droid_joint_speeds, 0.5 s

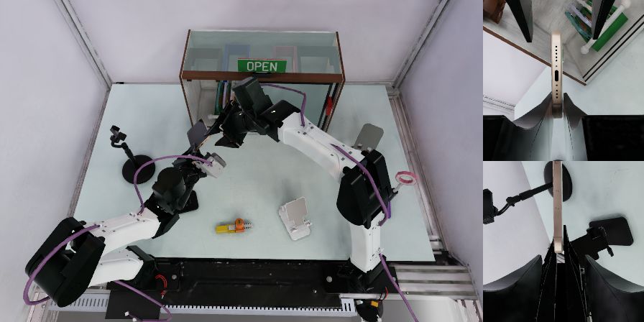R joints 41 113 103 -34 -16 72, 343 108 221, 33 67 -67, -24 -62 -74, 40. L joints -35 69 18 48 -17 48, 332 165 182, 95 -31 -4, -23 -62 -75, 9. Camera -169 6 955, 51 2 -86, 2 -100 -2

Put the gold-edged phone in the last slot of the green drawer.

[0.01, 0.11, 0.13, -0.01, 0.01, 0.00, 0.54, 0.00, 0.00, 0.00, 0.01, -0.01, 0.00, 1.00]
